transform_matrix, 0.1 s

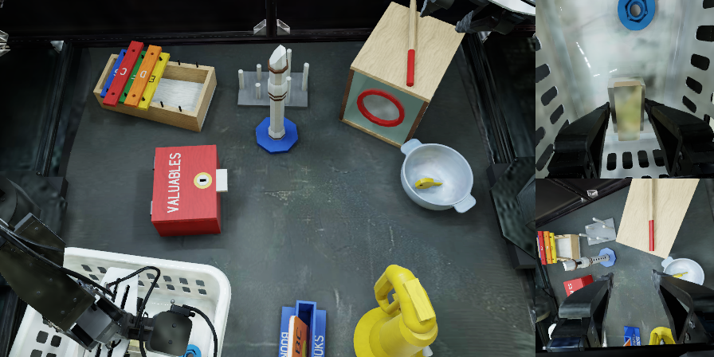R 148 -211 332, 43 24 -87, -19 -92 -35, 45. L -185 234 39, -2 -3 -100, -99 16 1, 38. Camera -296 21 770, 45 -1 -89, -2 -100 -1
right matrix: 0.883 -0.187 0.430 0.148 -0.313 -0.918 0.244 -0.211 0.349 -0.350 -0.869 0.332; gripper: 0.045
left matrix: -0.155 -0.988 -0.017 -0.185 -0.987 0.156 -0.030 0.234 0.032 0.012 -0.999 0.039; gripper: 0.038

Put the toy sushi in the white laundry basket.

right matrix: 0.883 -0.186 0.430 0.148 -0.313 -0.918 0.245 -0.211 0.349 -0.351 -0.869 0.331
left matrix: -0.155 -0.988 0.003 -0.180 -0.988 0.155 -0.008 0.240 0.007 -0.004 -1.000 0.029; gripper: 0.000
